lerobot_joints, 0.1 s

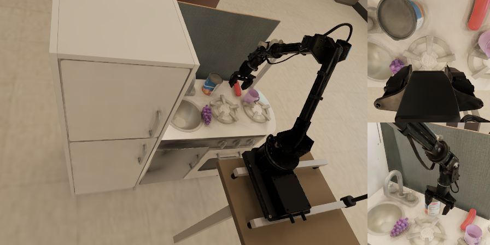R joints -11 33 11 9 53 -14, 339 -49 123, -9 11 -99, -6 -99 -10, 52. Camera -195 502 700, 49 -39 -78, -21 -92 32
{"j1.pos": -10.8, "j2.pos": 32.5, "j3.pos": 10.6, "j4.pos": 8.5, "j5.pos": 53.2, "j6.pos": -13.5, "grip.pos": 100}

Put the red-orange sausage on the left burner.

{"j1.pos": -14.0, "j2.pos": 38.4, "j3.pos": 1.8, "j4.pos": 6.3, "j5.pos": 54.8, "j6.pos": -13.9, "grip.pos": 100}
